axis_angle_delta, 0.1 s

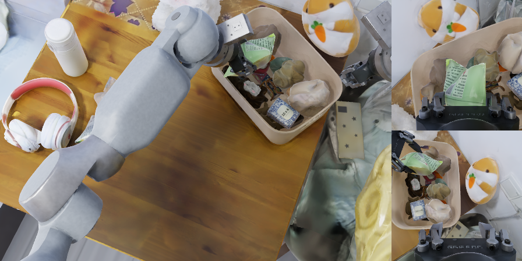R 620 -301 293, 42 4 -91, 59 -77 24, 64. L 719 -113 137, 37 -44 -82, -90 -38 -21, 61. Camera 148 -17 1156, 35 2 -94, 5 -100 0

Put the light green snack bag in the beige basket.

right gripper: 6.4
left position: -0.2 0.0 -0.9; rotation: -0.31 0.83 0.46 0.9; gripper: 2.0
